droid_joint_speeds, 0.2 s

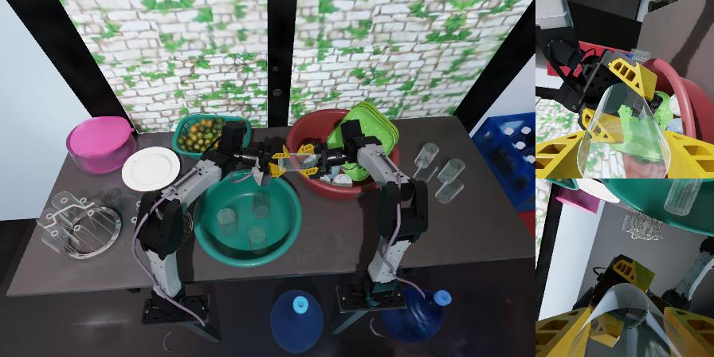R joints 4 103 84 -46 -76 95, 366 -119 259, 2 98 -21, -94 -5 -34, 53. L joints -29 110 90 -9 64 101, 356 -61 280, -10 -97 -22, -23 23 -94, 52. Camera -197 4 995, 57 -1 -82, -6 -100 -3

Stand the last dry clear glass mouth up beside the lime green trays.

[-0.01, 0.01, -0.01, 0.07, -0.04, 0.05, 0.86, 0.00, 0.00, 0.00, 0.00, -0.01, 0.01, 0.80]
